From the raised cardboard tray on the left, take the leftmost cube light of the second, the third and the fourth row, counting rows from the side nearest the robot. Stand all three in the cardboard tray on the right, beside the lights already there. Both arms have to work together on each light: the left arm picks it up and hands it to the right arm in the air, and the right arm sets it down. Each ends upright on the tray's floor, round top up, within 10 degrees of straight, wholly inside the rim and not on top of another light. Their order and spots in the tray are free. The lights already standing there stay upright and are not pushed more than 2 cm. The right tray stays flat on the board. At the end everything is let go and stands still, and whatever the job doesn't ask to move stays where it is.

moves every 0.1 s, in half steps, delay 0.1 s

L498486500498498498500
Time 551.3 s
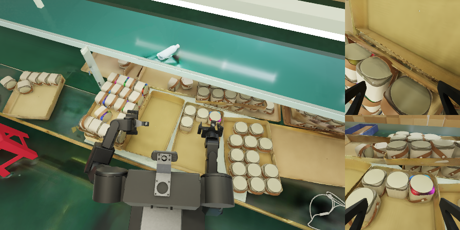C560 R557770391507533594600501492099e559785275 L442774397506583556494556418099e388760324

R496494502 L496474500496496496500
R496494502 L489442509496494496500e447430538
R498496500 L483418511494492494500e412374555
R498496500 L457410517492488503500
R498496500 L461414511490488499500
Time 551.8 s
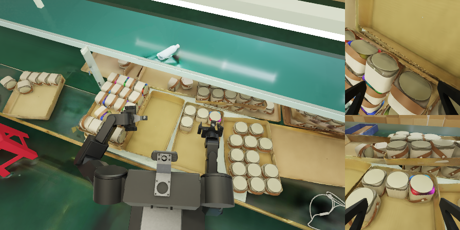C560 R557770391507533594600501492099e559785275 L439760398508587549505549413099e379745330

L461448517487486491500
L440474525483484491500
L426500530479478486500e463434491
L421502538481476485500e463430491
L424506526484480497500
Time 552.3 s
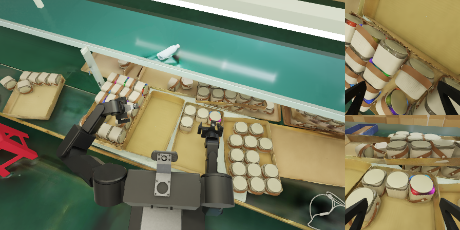C560 R557770391507533594600501492099e559785275 L427752403514591538522535409099e369726333

L438514527483482493500
L446514524481484485500e486458501
L444508528485482489500e484450501
L424506526486480495500
L436510525483482489500
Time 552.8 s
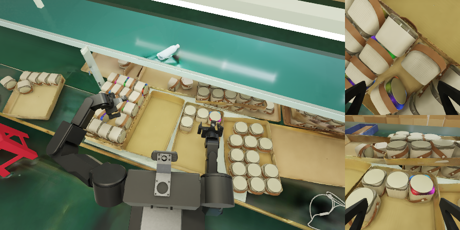C560 R557770391507533594600501492099e559785275 L414754409518594528536520409099e365716332

L444512524483482491500
L451506522487484491500e499464510
L465506519489488491500e499460512
L455504511490488499500
L461504511492488497500
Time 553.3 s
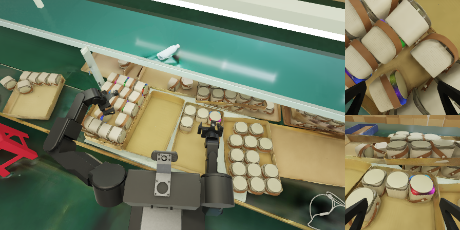C560 R557770391507533594600501492099e559785275 L405756413523595521547508412099e365710334

L473504508494492496500
L481500507496494496500e500474506
L486500507496496496500e501472508
L476500506494496500500
L474502506494492496500
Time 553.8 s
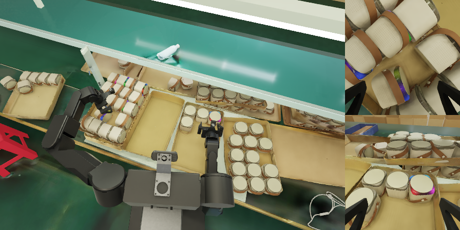C560 R557770391507533594600501492099e559785275 L401757415525595517550503413099e365707336

L478502506496492496500
L490498505
L496498502e500484504
Le500484504
L494496498
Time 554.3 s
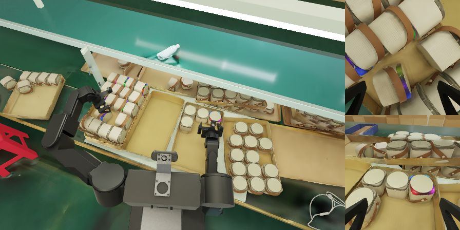C560 R557770391507533594600501492099e559785275 L399758416526595516552500414099e365705336

L492496499
L494496500
L496496502
L496498500
hold
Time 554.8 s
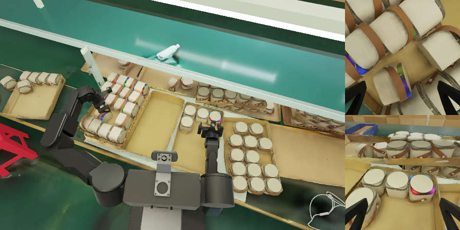C560 R557770391507533594600501492099e559785275 L398757416526595516552500415099e365705336

hold
hold
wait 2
L498506502500496500500
L492512503500490500500
L482526501500480502500
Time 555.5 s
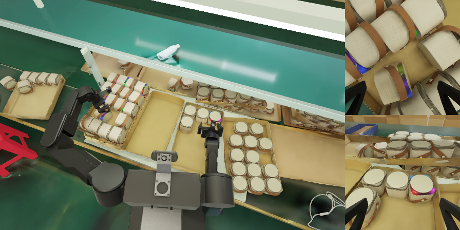C560 R557770391507533594600501492099e559785275 L398757417526595518556500417099e365705335

L474538498498472502500
L471552492496472502495
L476552496498470502495
L482552497500476500500
L488550495500484500500
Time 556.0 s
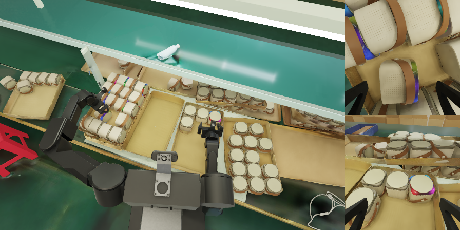C560 R557770391507533594600501492099e559785275 L390767418520595524577500436095e363707333

L494534494500490502500
L498530496
L504530498
L502534496498500500500
L504530496
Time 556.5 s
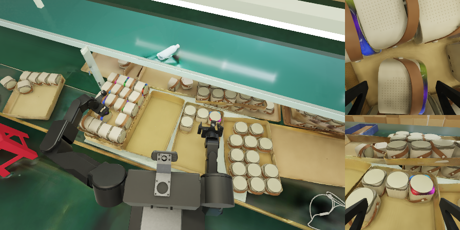C560 R557770391507533594600501492099e559785275 L388774418518595526580501440095e363710332

L508528497
L510528499
L508530497
L508530497
L508526495
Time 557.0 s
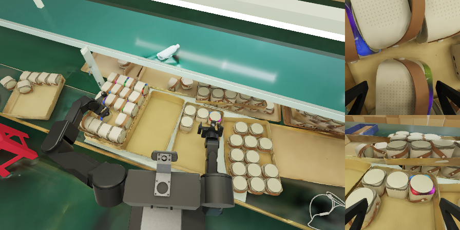C560 R557770391507533594600501492099e559785275 L388777418519595526581501441095e364711333

L508524495
L508526495
L508524495
L510520493
L510518495
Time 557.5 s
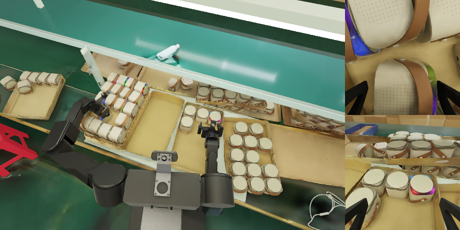C560 R557770391507533594600501492099e559785275 L388778418519595526581501441095e364712333

L510516495
L510518495
L510516495
L508512495
L502506498
hold
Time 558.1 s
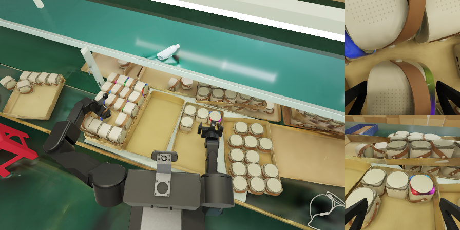C560 R557770391507533594600501492099e559785275 L389780418518595525580500440095e365712333

hold
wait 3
L502500500500500500460
L502500500500500500460
L500500500500500500460
L502500500500500500460
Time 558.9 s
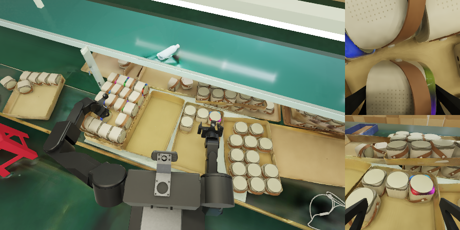C560 R557770391507533594600501492099e559785275 L389781417518595525580500440072e365713333

L500500500500500500460
L502500500500500500460
R490498501500494500500 L500492500
R482496501500490500500 L502484500
R464488501498480500500 L500456502
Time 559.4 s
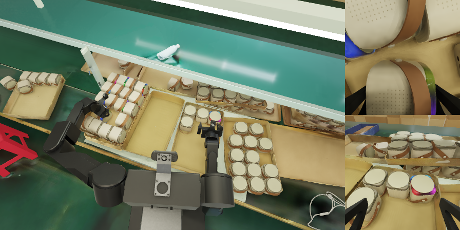C560 R556770391505533594600502494099e561784275 L389780417518595524580500440072e364712333

R450482502498470496500 L498428502
R452470504504470494500 L497406508506500498490
R456468505504472496500 L491390515510498497490
R458474503502474498500 L493398515510498497490
R456474503502474496500 L503400510508498495490
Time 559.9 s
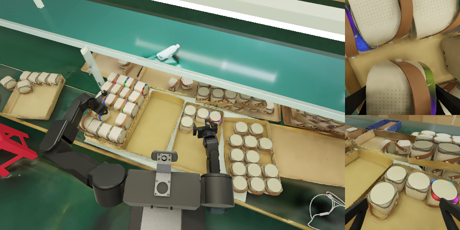C560 R544767392482536592598501519099e566783278 L389768416517596521580499439072e363708332

R450474502500470496500 L511398507505496492490
R462476501502476498500 L509412509510496493490
R462474505502476496500 L524432502507492485490
R446478500500466496500 L545448489500488478490
R442474506502464496500 L563460483498486474490
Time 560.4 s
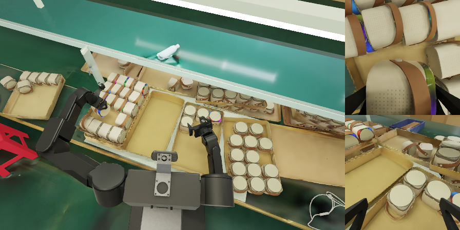C560 R530762392459536584590499544099e572780285 L396754415525594522584490446072e361705330

R450482506498468496500 L570470477496486472490e491490487
R468496506496480496500 L545484481499494482490e493486488
R468496506498478496500 L541488479497494484490
R456494503496470496500 L553476482496484474490
R471496508498480494500 L545478483499492484490
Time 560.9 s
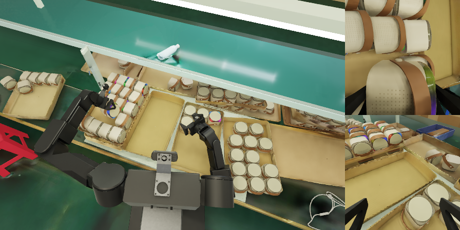C560 R518757391440538570575498566099e577777296 L411753411542588521586469459072e361705329

R469492508498480496500 L549482478499494482490
R456494501496470496500 L557480482496486474490
R469496508498478496500 L545480483499492482490
R473492512498480496500 L549480482498492480490
R458496503496472496500 L561476483496486472490
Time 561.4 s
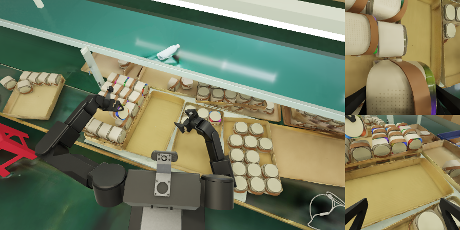C560 R509753391427539556560498580099e579772308 L423753407554582521583453470072e360707328

R468500506496480496500 L549480482499494482490
R469492510496480496500 L555480482498494480490
R454492503496470496500 L567476485498486472490
R465494509498478496500 L557482482498496480490
R467492513498480498500 L560482477498496478490
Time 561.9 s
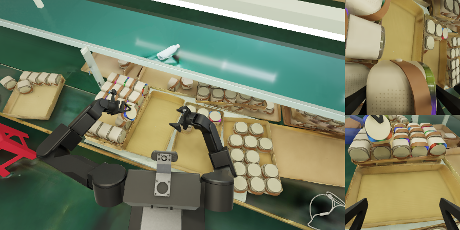C560 R500750393418542539542496591099e579767319 L436753402565572523576438481072e361711327

R452494502494472498500 L565478483496486472490
R460498507496480496500 L553480482498494480490
R459486509498480498500 L559478482498496480490e512546499
R458494503496476498500 L553476486496490476490e514556495
R454494507496478498500 L561476481498494474490
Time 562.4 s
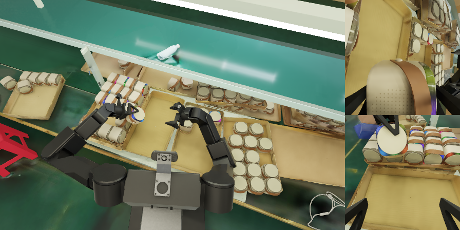C560 R490748392413545520521498598099e577761330 L448753399574561528565424494072e362719327

R462490507496482500500 L549478484501496482490
R470496504496484498500 L533476489501494486490
R474500504496486498500 L529478492501496486490e517554491
R478496504498488500500 L527480490501498488490e521562490
R480498503498492500500 L530478494501498486490
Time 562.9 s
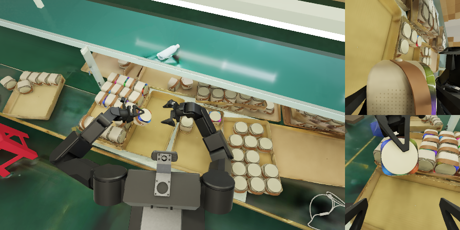C560 R484746392411545507507499600099e573755338 L456753396579554530556417500072e366729326

R482498503496492498500 L518476495503498492490
R482496501496490498500 L510474501503496492490e516536493
R480494503498492500500 L516476497501498490490e523548492
R480496502498492500500 L526480494503498488490
R484500501498494500500 L512478495504500494490
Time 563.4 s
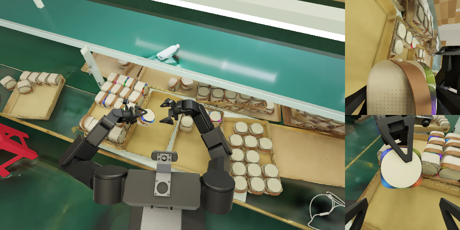C560 R481745392411546501501500600099e572752342 L461753395581549531551414503072e370739325

R492500503 L498478502
R496500502 L496478504
R494500500 L496480504
R496500500 L496480504
R496500500 L496478504
R496498500 L500484502
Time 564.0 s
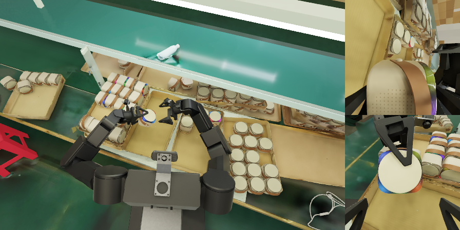C560 R480745393411546500500500600099e571752343 L461752395581549532551414502072e371740324

R496498500 L500490500e502506500
L498492502
L500496502
L504502500
L504504498
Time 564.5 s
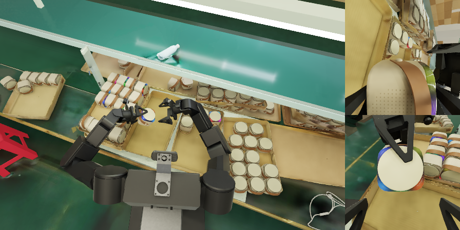C560 R480745393411546500500500600099e570752343 L460750395582548532550414502072e371740324

L504504498
hold
hold
hold
R490504499
R482506495
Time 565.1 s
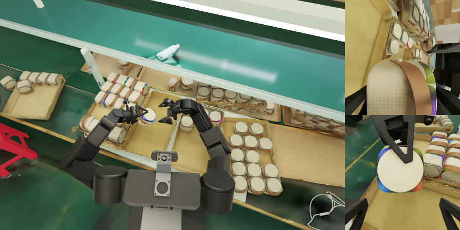C560 R479745393411546499500500600099e569752343 L461750395582548532550414501072e371740324

R465514493
R459520493
R465520493
R474524496
R482524499
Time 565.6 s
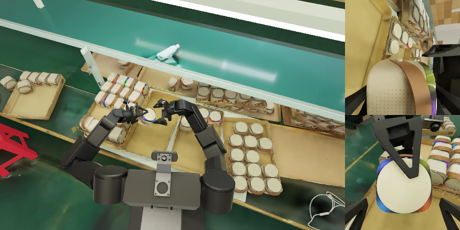C560 R471746392411545499499499600099e564753344 L461750395582548532550414501072e371740324

R482522497
R484520497
R486518499
R490516501
R490516499
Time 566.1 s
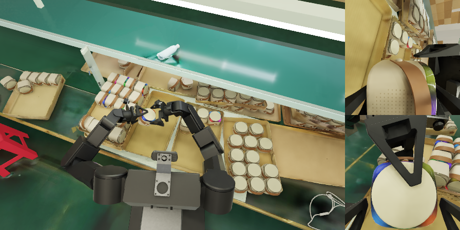C560 R467748391411545499499499600099e561755344 L461750395582548532550414501072e371740324

R490520499
R488520499
R494516498
R498512498
R502512500
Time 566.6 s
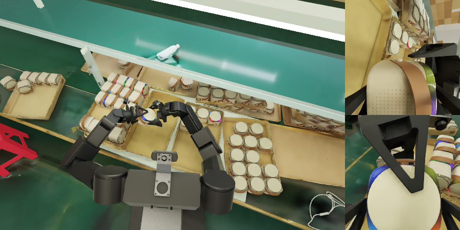C560 R465749391411545499499500600099e559755344 L461750395582548532550414501072e371740324

R502512500
R502512500
R502512500
R502508500
R502504500
hold
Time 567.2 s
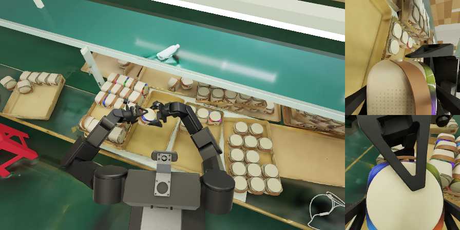C560 R465750391411546499499500600099e559756344 L461750395582548532550414501072e371740324

hold
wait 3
R502500500500500500460
R502500500500500500460
R500498500500500500460
R500498500500500500460
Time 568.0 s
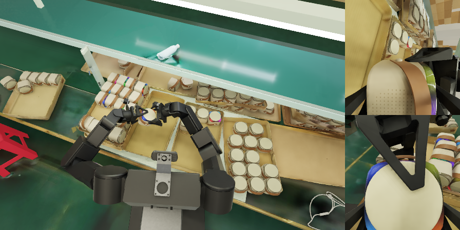C560 R465751391411546499499500600084e559756344 L461750395582548532550414501072e371740324

R500498500500498500460
R500498500500498500460
L500500500500500500529
L500500500500500500529
L500500500500500500525
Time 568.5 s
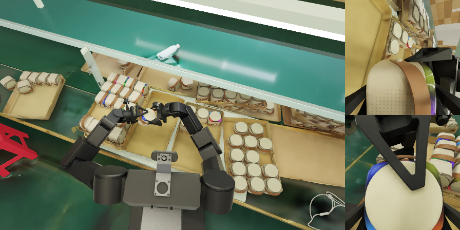C560 R465752391412547499499501600084e559756344 L461749395582548532550413501094e371740324

R500494500 L500504500500500500506
R500494500
R500494500 L498504500
R500494500 L498504500
R500498500 L496504500
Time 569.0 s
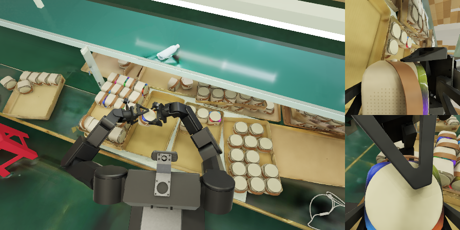C560 R465752391412547499499501600084e559756344 L461749395582547532550413501099e371741324

R502498500 L496502498
R512506505 L481494493
R523512508 L465484489e494510476
R545522515498504496490 L447478492502504506500e486500471
R572530521497508492490 L448476498506506506500
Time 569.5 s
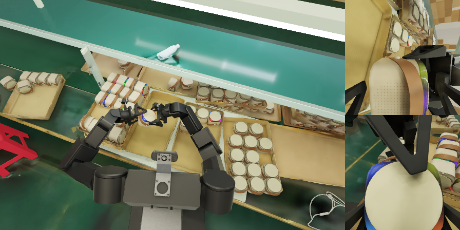C560 R467753391411546497497500600084e561756343 L456747393582548530550414500099e370740322

R557524518500508494490 L462486503506504506500
R553520512498508494490 L459496513507504510500
R561522505497506490490 L463504519509512513500
R568524503499508490490 L458508523507512516500e490480507
R581526506501510486490 L458504527509512515500e493480511
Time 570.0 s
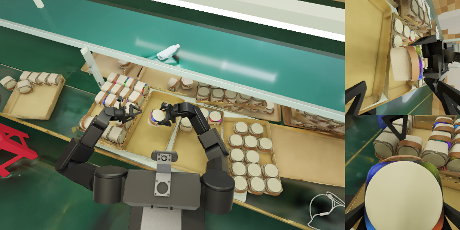C560 R483759394415553502503502600084e570755340 L449747393581553524557419487099e367737320

R576522500501508488490 L464502527511514513500
R568514499501506490490 L460504529509512515500
R572514499501506488490 L458506529507512516500
R574514498501508488490 L458506527509514515500
R574516500501508488490 L460506529509512515500
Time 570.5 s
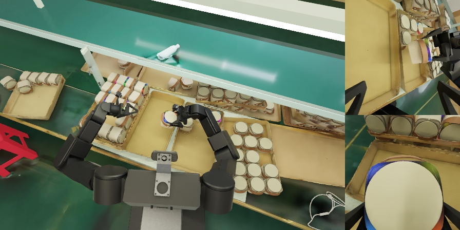C560 R501765395423563506510503599084e582752335 L443747398579560517561428468099e366733323

R572518499499506490490 L458506527509512515500
R572516501499506488490 L458504527509514515500e491460517
R577520504499510488490 L458506527509512515500e489454517
R579522504499510488490 L454506528509512515500
R581526504499510486490 L456506525509514515500
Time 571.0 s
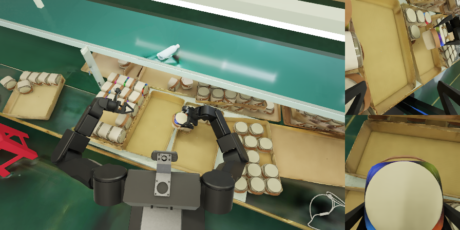C560 R518770395429570509515502599084e592749330 L436749402573568511563440451099e366727327

R581526504499510486490 L460506527509512515500
R583526506499510486490e541476479 L464502529509512513500e498458522
R585530506499510484490e541474479 L470502526509514511500e498454526
R587534504497510482490 L458504525507514516500
R581528506497510484490 L450504526509512515500
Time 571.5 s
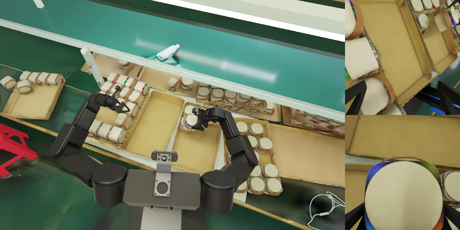C560 R535776395437577512522502598084e600745325 L429751406566575506560453435099e366720332

R581528506497510484490 L456504529511512515500
R579526506499510484490 L468504526509514513500e504456524
R571522507499510486490 L468504528511518513500e506450532
R561516505499508490490 L448504530514520521500
R542512503500506494490 L437506537514518521500
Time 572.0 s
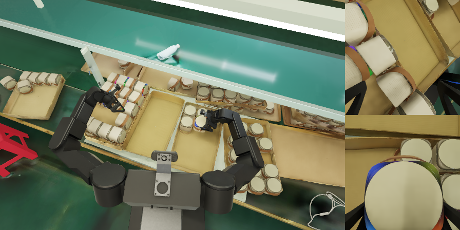C560 R550781395446583514526500597084e605742322 L420752412554584505551471419099e368713338

R526506504500506496490 L451506536513520519500
R516502501 L457506537515520519500e523458538
R512502501 L453502536515520519500e521450537
R512502501 L438502535514520523500
R512502501 L451502536513520517500
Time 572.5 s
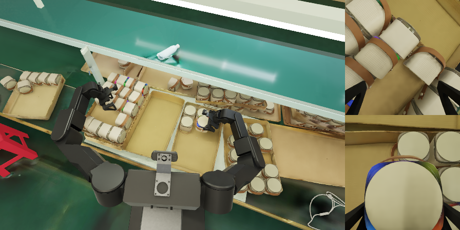C560 R552781395447583515527501596084e606742321 L408755418539592506532492406099e373707346

R512502501 L457506535513520519500
R510502501 L457498537517520515500e528486530
R508502499 L459488539519518511500e518450525
R502500500 L459482539519518511500
L458480533519524517500
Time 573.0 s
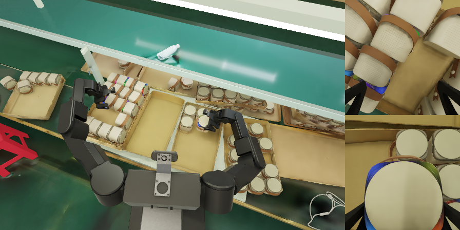C560 R553781396448584516528500596084e606742321 L396759426523597512512509401099e379701353

L470490530517532517500e513438513
L480494530517534519500e513438511
L451498522516530531500
L451504516514524523500
L451504512511520519500
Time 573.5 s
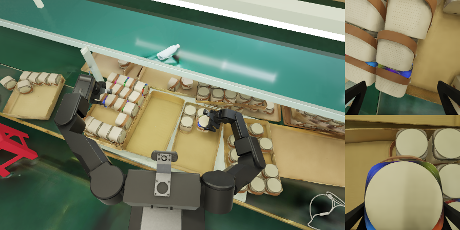C560 R553781396448584516528500596084e606742321 L388761434512597523482525405099e382691355

L463498509509514513500
L468496506507510512500
L471494508507510510500
L472494506507508508500
L472492506507506508500
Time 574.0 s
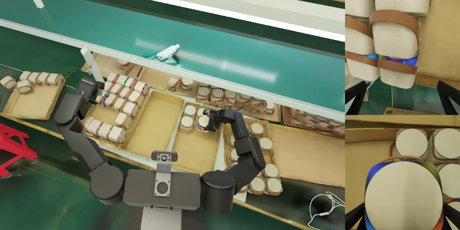C560 R553781396448584516528500596084e606742321 L383762437507596528468529410099e382690355

L472492504505506508500
L474494504505506508500
L474492506507506508500
L478492504504504506500
L482492497
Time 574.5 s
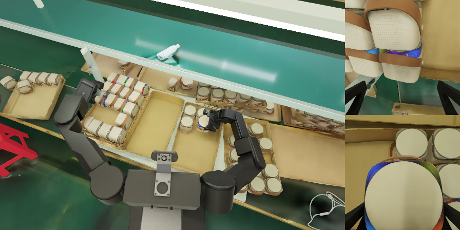C560 R553781396448584516528500596084e606742321 L380763439504595532460530413099e382690355

L486492497
L486490499
L486490499
L486490497
L488492499
L494496498
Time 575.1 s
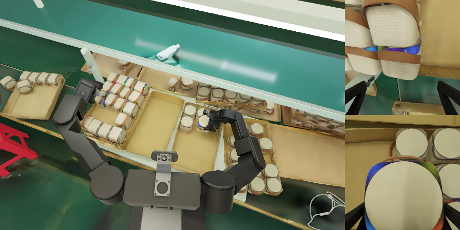C560 R553781396448584516528500596084e606742321 L379762439503595532461530413099e381689355

hold
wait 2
R500510500 L500508502502498500500
R500520500 L500518506
R498540498 L505540508504496498500
R498556498 L505560512504492500500
